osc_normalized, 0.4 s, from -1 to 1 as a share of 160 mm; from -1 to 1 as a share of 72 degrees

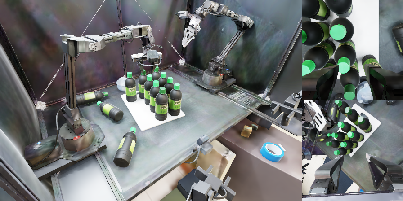R 46 -182 346, 9 57 -82, 52 -73 -44, 56. L 71 49 233, -5 2 -100, 26 97 1, 47. Camera -570 479 604, 66 -47 -59, -58 -82 0

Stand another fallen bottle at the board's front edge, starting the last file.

[0.000, 0.000, 0.000, 0.000, 0.000, 0.000, -0.69, -0.361, 0.506, -0.241, 0.061, 0.097, -0.204, -0.68]
